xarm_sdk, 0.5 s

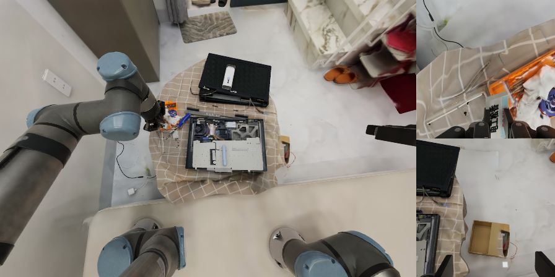R 373 -367 315, 51 0 -86, 1 -100 1, 87. L 471 255 68, -1 0 -100, 96 -28 -1, 18. Camera 229 24 628, 31 4 -95, 6 -100 -3
right.set_servo_cartesian([373.4, -367.3, 315.0, 179.2, -30.4, 1.2])
right.set_gripper_position(844)
left.set_servo_cartesian([471.0, 254.8, 67.8, -179.6, 0.1, 73.7])
left.set_gripper_position(174)

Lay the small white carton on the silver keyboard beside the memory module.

right.set_gripper_position(850)
left.set_servo_cartesian([469.3, 252.6, 79.0, -179.7, 0.1, 73.3])
left.set_gripper_position(0)
